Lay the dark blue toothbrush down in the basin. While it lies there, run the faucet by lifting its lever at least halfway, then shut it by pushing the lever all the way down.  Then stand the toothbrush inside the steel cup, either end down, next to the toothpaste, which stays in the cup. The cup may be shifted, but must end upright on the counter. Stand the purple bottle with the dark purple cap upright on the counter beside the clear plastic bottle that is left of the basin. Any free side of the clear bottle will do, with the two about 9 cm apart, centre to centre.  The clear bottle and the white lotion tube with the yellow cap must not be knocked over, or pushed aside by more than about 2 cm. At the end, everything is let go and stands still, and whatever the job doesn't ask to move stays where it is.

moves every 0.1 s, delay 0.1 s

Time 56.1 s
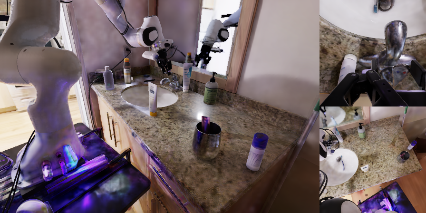C526 R513567510529594518445501584056e425461415

R501508512
R501508512
R501508511
R502506508
R502504505
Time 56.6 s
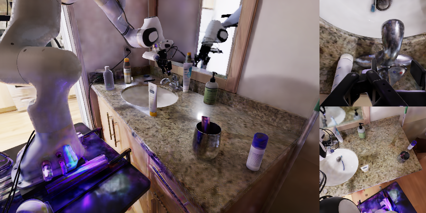C526 R513569513528594519443500582056e425463416

R501501502
hold
R499497499
R499497498
R498497498
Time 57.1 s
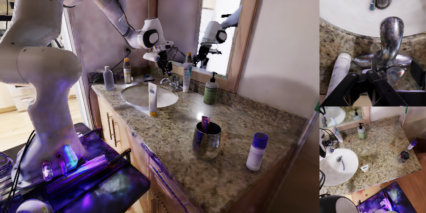C526 R513570514529594519443500582056e425464418

R498498498
R498498498
R498498498
R498498498
R498498498
R498498498
R498498498
R498499498
R498500497
R498501497
R498501498
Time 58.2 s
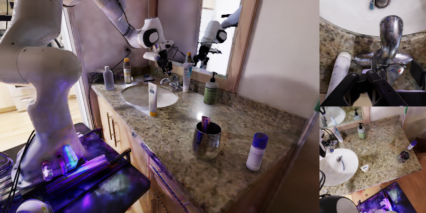C526 R513569514528594520443500582056e425464417

R498501499
hold
hold
hold
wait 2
R501499500500500500460
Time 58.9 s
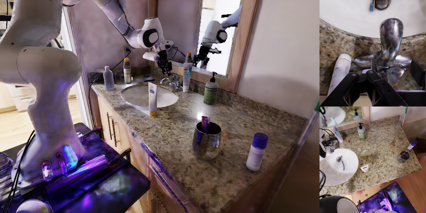C526 R513569513528594519443500582056e425463417

R501499500500500500460
R501499500500500500460
R501499500500500500462
R502500498499500500473
R502500498499500500472
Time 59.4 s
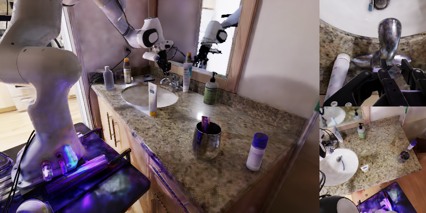C526 R512569514528594520443499582028e425463417

R506492501499500500472
R510485504
R516477508
R522470512
R527468515
R530469517
R528475516
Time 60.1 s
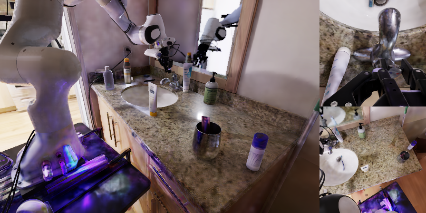C526 R515564516527594519443500582028e426464417

R526479515
R525482514
R524484513501501497490
R524484513502501497490
R522486512502501497490
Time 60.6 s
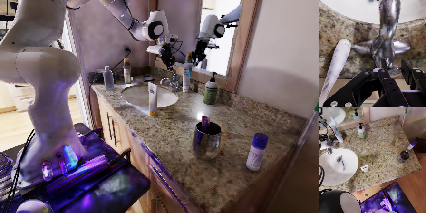C526 R518561518526595518442500582028e428465418

R521487511502501497490
R520488510502501497490
R519489510502501497490
R518490509
R516491508
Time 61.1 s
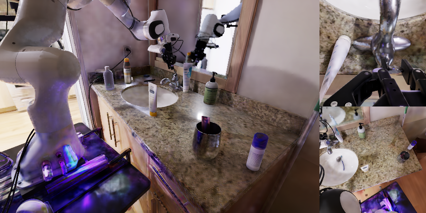C526 R520559519526595519442500582028e429466419

R514493506
R511494505
R510495504
R510495504
R510495504
R499502496
R488510489
R488511488
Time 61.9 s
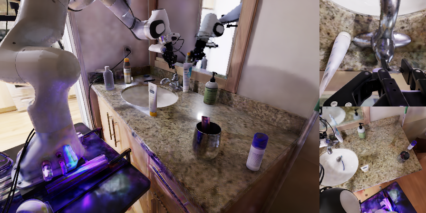C526 R521559520527594519443500582028e429466419

R480516483
R473522479
R467529474
R462535470497501501490
R464534472496501502490
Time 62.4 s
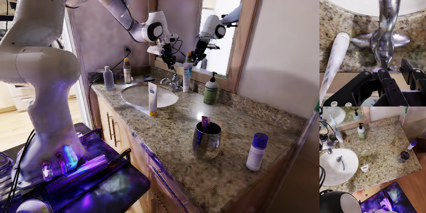C526 R519560519529593523442498582028e428465418

R468534474496501502490
R473531478496502501490
R476530480496502501490
R477531481496502501490
R479532482497502501490
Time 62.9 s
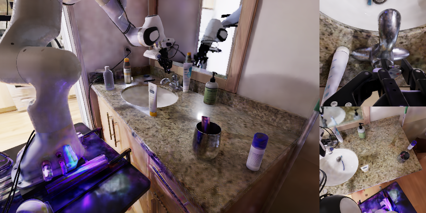C526 R513566515528593522441498581028e426463416

R480531483497502501490
R482528484497503501490
R484527485498503501490
R484528485497503501490
R483530485497503501490
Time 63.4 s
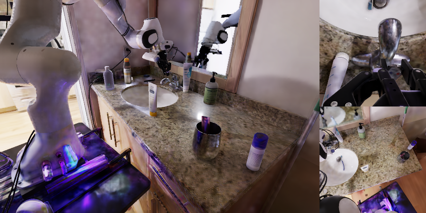C526 R512569514528593522441499581028e425463416

R483533485497503501490
R482535484497503501490
R482535484497503501490
R482535484497503501490
R482535484496503502490
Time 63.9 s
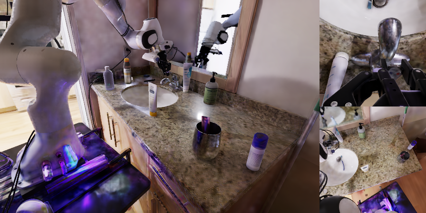C526 R512569514529593523441498581028e425462416

R482535484496503502490
R482535484496503502490
R482535484496503502490
R482535484496503502490
R482535484496503502490
R487526487496503502515
R491517490496503502515
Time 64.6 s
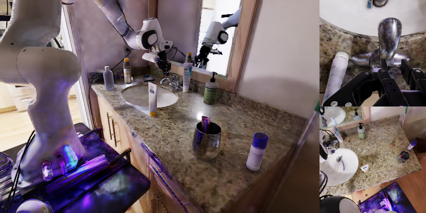C526 R512569514529593524441498581028e425462416

R488509488496503502515
R485499488496503501508
R474496482497502501500
R462497474498502501500
R447511457495501505500
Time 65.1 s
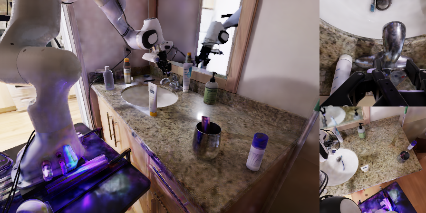C526 R512569511529593521442499582043e425461415

R437525443493501509500
R433539435491501513500
R434548430489501515500
R437551434489501514500
R440550439491500514500
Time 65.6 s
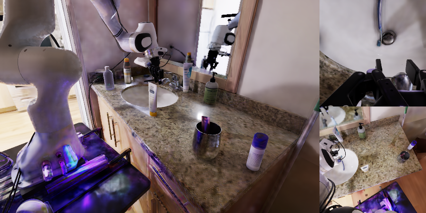C526 R496580493518598512444500583043e422455407

R447544449494500510500
R453538456497499507500
R463528467500499504500
R468522476502499503500
R476512485502499502500
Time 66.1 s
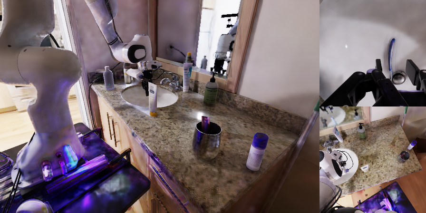C526 R483596476509600503444502583043e422454406

R481505491
R485500495
R486499496
R486499496
R486500496
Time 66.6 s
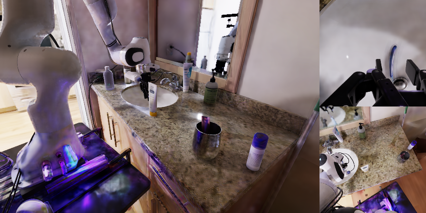C526 R482597474508600503444502583043e422454405

R487500496
R490500497
R495499498
hold
hold
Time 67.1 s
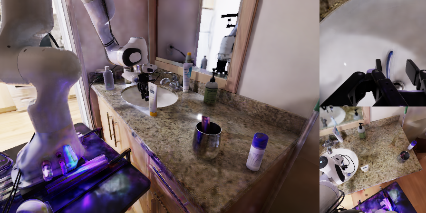C526 R478597473507600505443500582043e422453404

R502501501
R502501501
R502501501
R502501501
R502501501
R502501501
R502501501
R501501501
R501501501
R501501501
R501501501
R501501501
R501501501
R501502501
R501502501
R501502501
R506512506500501499500
R511523512
R520541521502502497500
R527556529503503495500
R530561530503503494500
